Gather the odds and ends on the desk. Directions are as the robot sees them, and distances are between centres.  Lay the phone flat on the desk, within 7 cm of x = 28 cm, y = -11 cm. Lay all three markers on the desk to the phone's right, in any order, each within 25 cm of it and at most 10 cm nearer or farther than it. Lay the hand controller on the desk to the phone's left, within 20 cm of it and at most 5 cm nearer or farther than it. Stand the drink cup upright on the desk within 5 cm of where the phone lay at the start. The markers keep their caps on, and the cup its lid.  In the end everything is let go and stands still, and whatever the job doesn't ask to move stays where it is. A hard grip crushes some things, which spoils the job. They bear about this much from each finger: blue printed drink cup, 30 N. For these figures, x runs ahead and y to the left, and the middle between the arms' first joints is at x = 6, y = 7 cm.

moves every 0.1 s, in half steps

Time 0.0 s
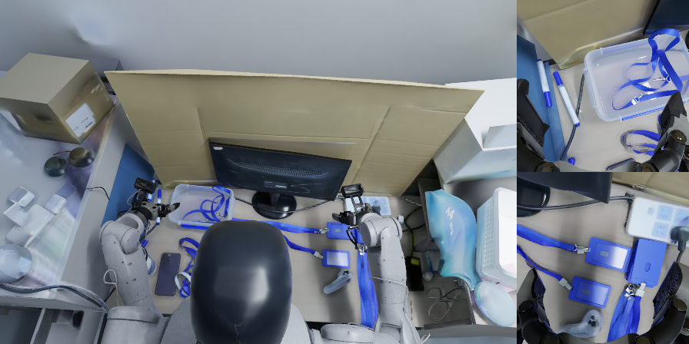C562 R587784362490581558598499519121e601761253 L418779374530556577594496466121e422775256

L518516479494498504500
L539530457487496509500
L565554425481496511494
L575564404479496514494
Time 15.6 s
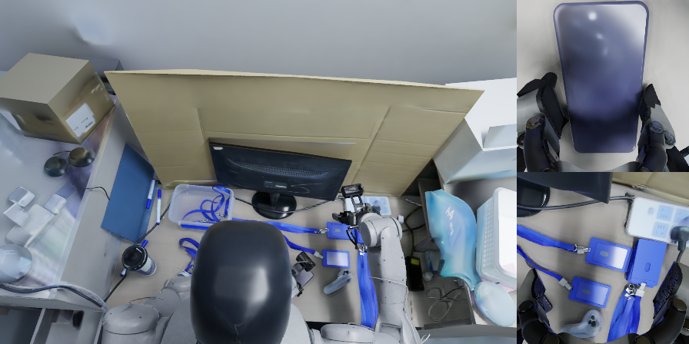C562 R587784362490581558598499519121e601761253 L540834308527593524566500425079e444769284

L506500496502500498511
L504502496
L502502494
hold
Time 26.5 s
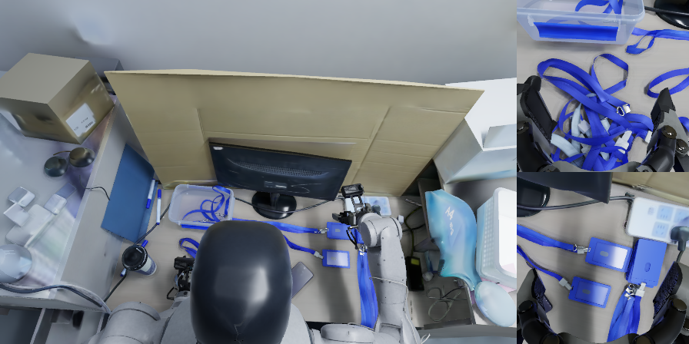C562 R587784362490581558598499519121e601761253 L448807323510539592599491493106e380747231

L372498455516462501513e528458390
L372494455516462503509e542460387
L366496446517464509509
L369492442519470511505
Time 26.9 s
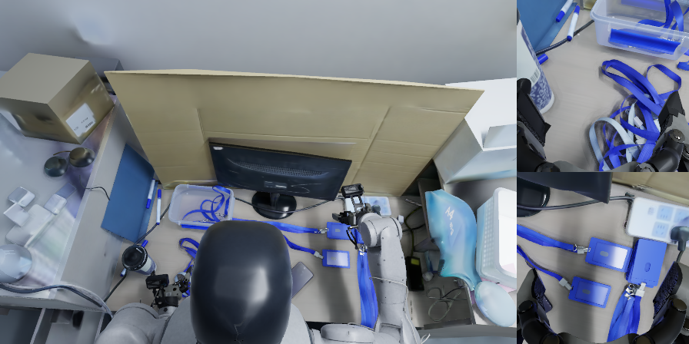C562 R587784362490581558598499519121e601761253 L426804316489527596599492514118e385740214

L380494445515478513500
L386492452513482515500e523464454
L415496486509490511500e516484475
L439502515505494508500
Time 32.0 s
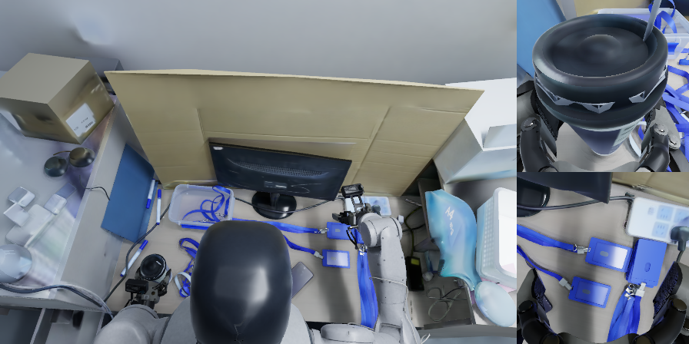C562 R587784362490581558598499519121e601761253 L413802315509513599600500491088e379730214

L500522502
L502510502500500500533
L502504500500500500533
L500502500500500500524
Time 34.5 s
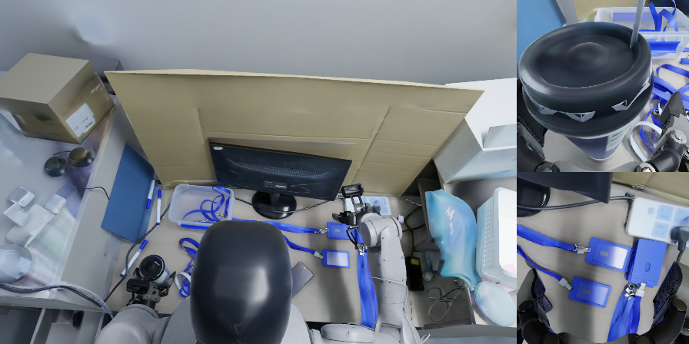C562 R587784362490581558598499519121e601761253 L413803316509512599600500491120e414741196

L500506496
L500506496
L504506496
L504504496
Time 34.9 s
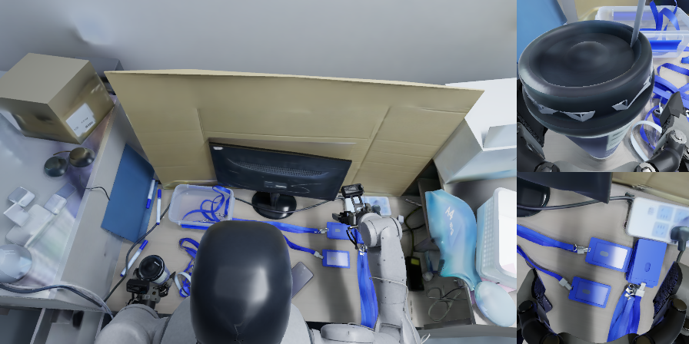C562 R587784362490581558598499519121e601761253 L413803316509513599600500491120e420742195

hold
hold
hold
hold
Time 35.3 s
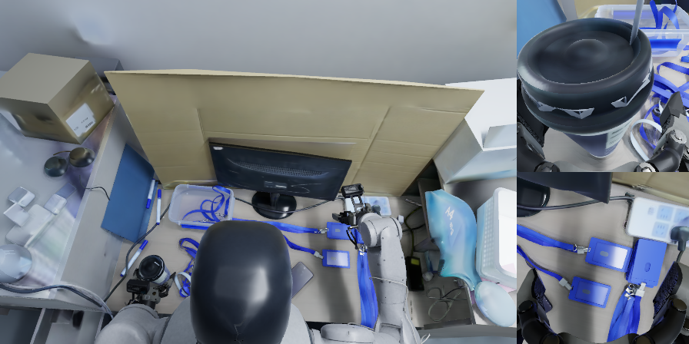C562 R587784362490581558598499519121e601761253 L413804315509513599600500491120e422743195

hold
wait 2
L495500482
L491498463498500500500
L481500433490498503500
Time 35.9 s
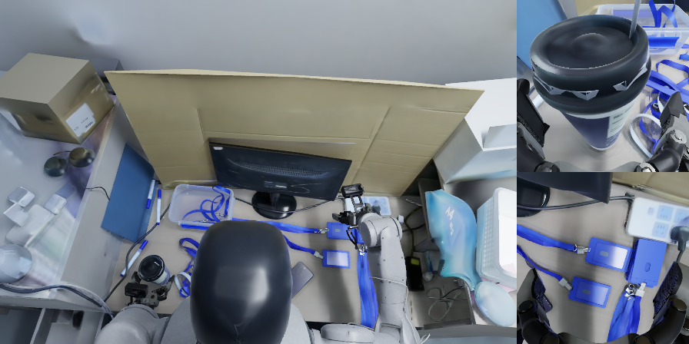C562 R587784362490581558598499519121e601761253 L412803311509514599600500491120e422739193

L476498418484498505500
L462498419473498508496
L452500425465498509500
L427500457461496509474
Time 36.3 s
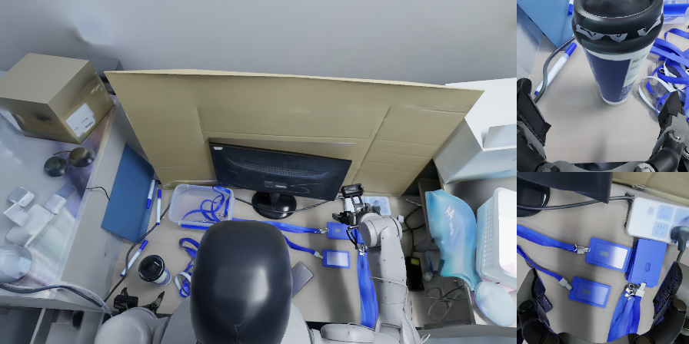C562 R587784362490581558598499519121e601761253 L403804297506534594600503493113e421726187

L407502485459492509476
L399498518463494509460e466498507
L400500535464496507471e453522518
L419498568467504510462
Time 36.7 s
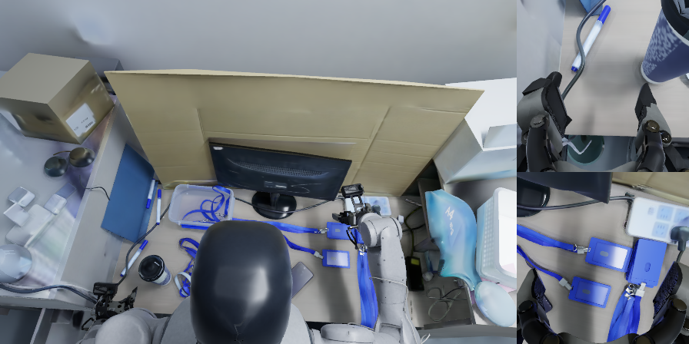C562 R587784362490581558598499519121e601761253 L384806299500561580600506496066e413725189

L442498589467514514476
L477498602473524518479
L502502606477530520490
L518518605481532519490
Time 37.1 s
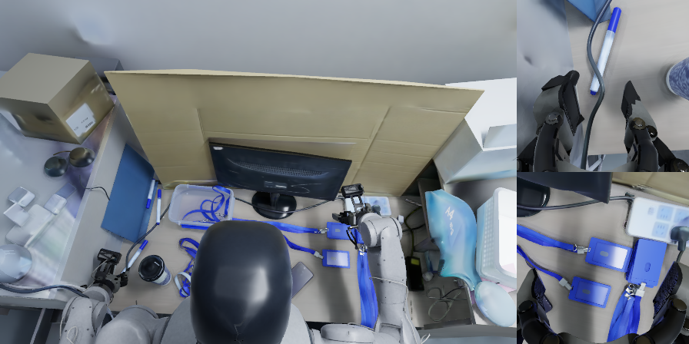C562 R587784362490581558598499519121e601761253 L380808318503576565596515478040e392733203

L520530603485530519494
L516542575491520515500
L512544553497512510500
L508532521498506504500
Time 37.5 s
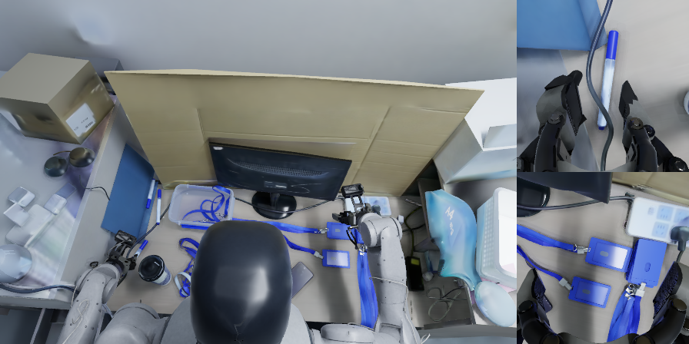C562 R587784362490581558598499519121e601761253 L382814331503580560591523466036e381739217

L503510510
hold
hold
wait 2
L500528502498514506492
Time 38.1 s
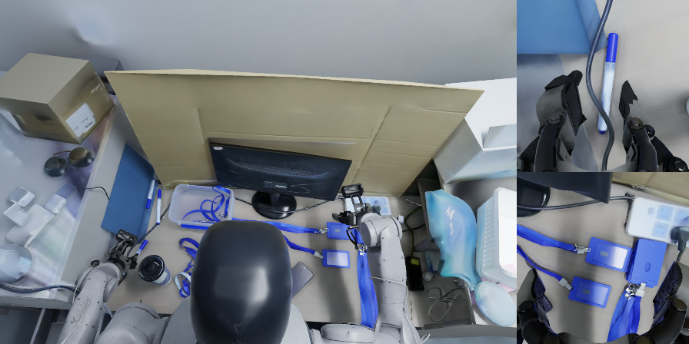C562 R587784362490581558598499519121e601761253 L383816332504580560590524463035e380740219

L500554506499526510492
L499564508499520508493
L497560512500512504500
L499548512500506500500
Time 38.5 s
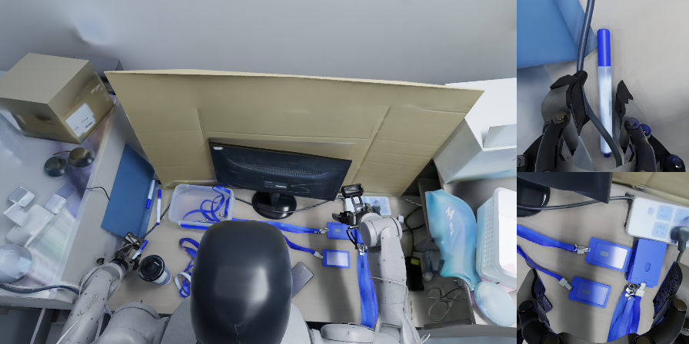C562 R587784362490581558598499519121e601761253 L383828334508580560583528452027e378741225

L499538510
L499526510
L499520508
L500512504
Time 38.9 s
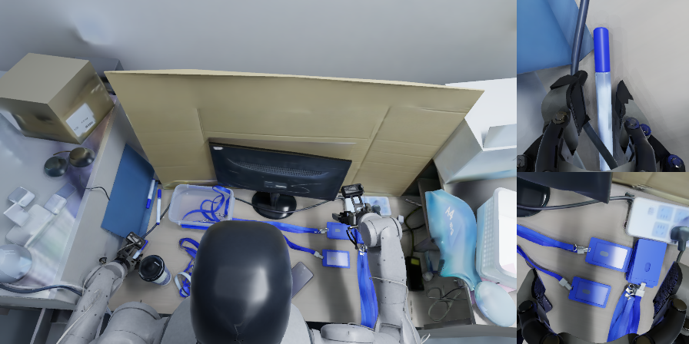C562 R587784362490581558598499519121e601761253 L382833336509580559583527451027e378744228

L500510502
L500506498500500500474
L500506496500500500474
L500504496500500500485
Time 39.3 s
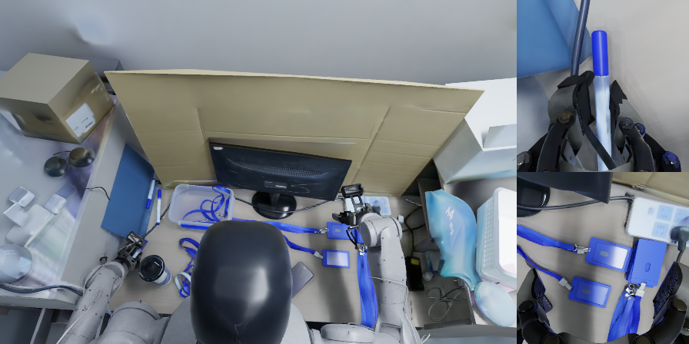C562 R587784362490581558598499519121e601761253 L383833336509579560583528451015e378745229

L500504496498498500487
L500504494498498500487
L502504496500500500487
L502504496
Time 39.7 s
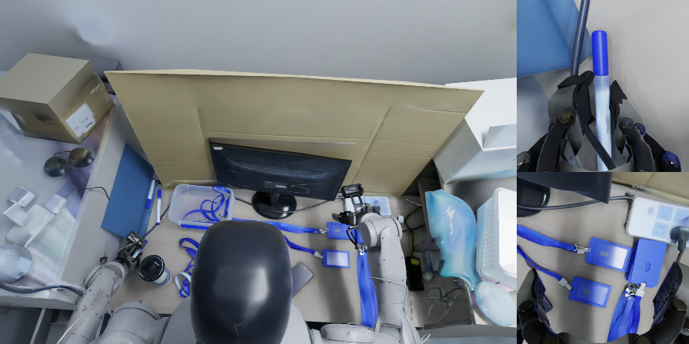C562 R587784362490581558598499519121e601761253 L383833336509579560583528451015e378745229

L500504496
L500504496
L500504496
L500504496
L500504496
L500504496
L500504496
L500504496
L500504496
L500504496
L500504496
L500504496
L504500504498500496490
L511496513496500494490
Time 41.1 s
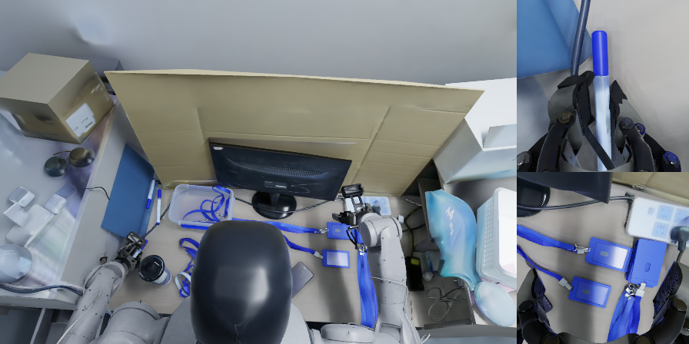C562 R587784362490581558598499519121e601761253 L383833337510580560584526452015e378745229

L518494525493500492490
L521492537495500492490
L526486548495500488490
L530478558493500486490
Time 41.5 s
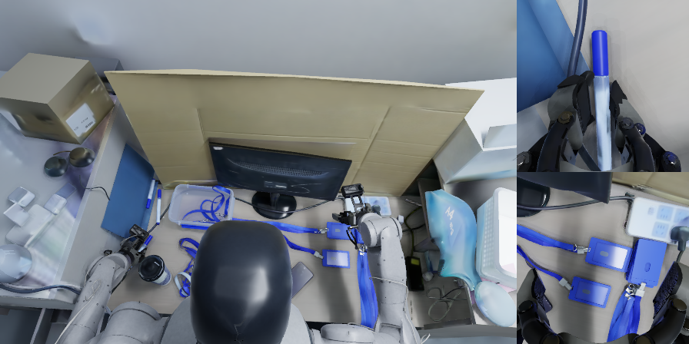C562 R587784362490581558598499519121e601761253 L388833342515583554586516451015e379748235

L539446567493496488490
L548416573495494492490
L545414563500494496490
L532426550502494498490
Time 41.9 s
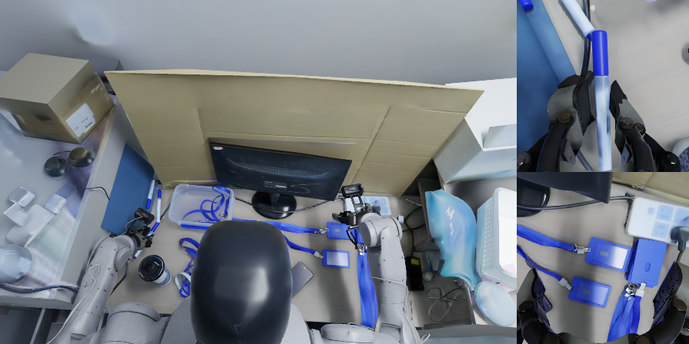C562 R587784362490581558598499519121e601761253 L396821352517585550589509455015e379751243

L516456529
L505476518
L497490508
L497490508
L497490508
L499490508
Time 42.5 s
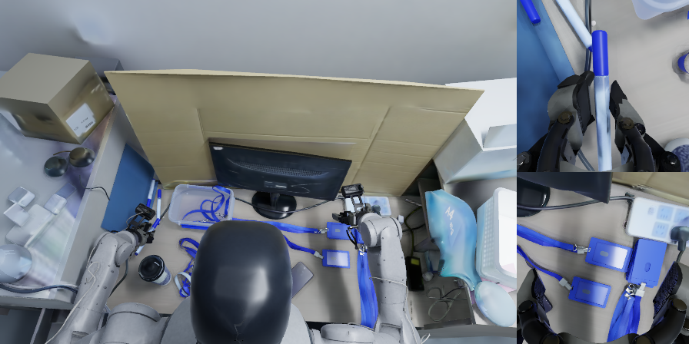C562 R587784362490581558598499519121e601761253 L398818354517584551589509455015e379751244

L499492508
L498494506
L498498502
hold
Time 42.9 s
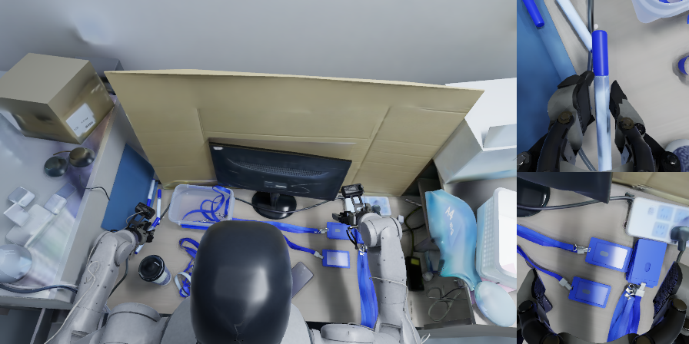C562 R587784362490581558598499519121e601761253 L397817355517584551589509456015e379752245

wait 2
L517476509494498496490
L533454518489496493490
L567420533487496487490
L591408533481496485490
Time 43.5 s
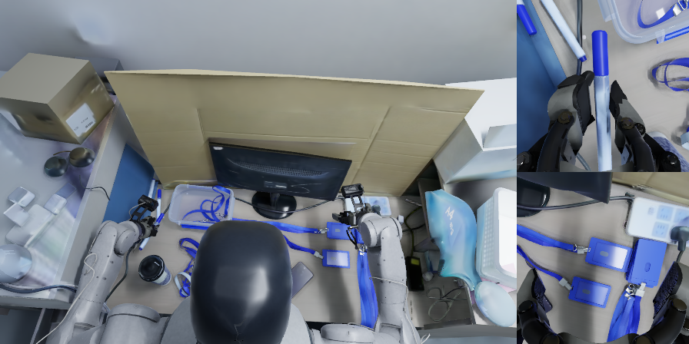C562 R587784362490581558598499519121e601761253 L406808357521588543591499459015e379753252

L615404530485504485490
L626414523489512485490
L639436506491520485490e502486578
L644448499493524486490e500480576
